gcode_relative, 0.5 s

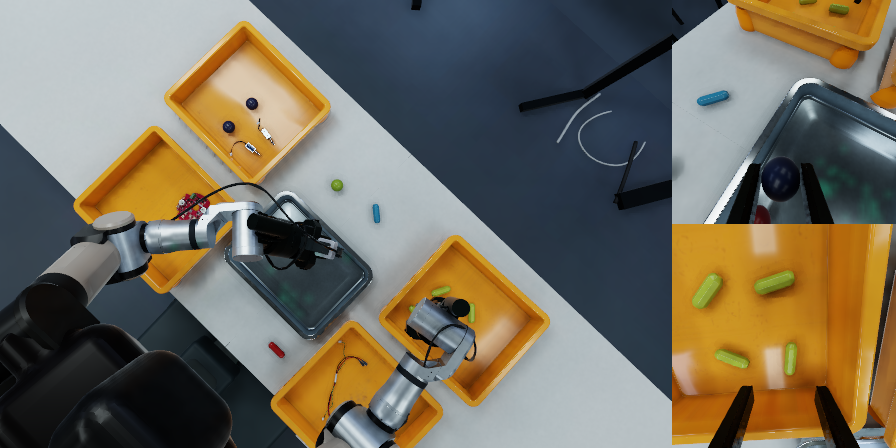R 439 -308 89, 0 -8 -100, -100 7 0, 55. L 386 -6 79, 34 -58 -74, -87 -49 -2, 33. Camera 410 -26 1190, 4 4 -100, 70 -72 0

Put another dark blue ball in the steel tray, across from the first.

T1 G91 G1 X0.0 Y0.0 Z0.0 A0.0 B0.0 C0.0 S55.0
T2 G91 G1 X-72.7 Y-57.1 Z-11.1 A-0.4 B0.5 C-12.9 S22.4
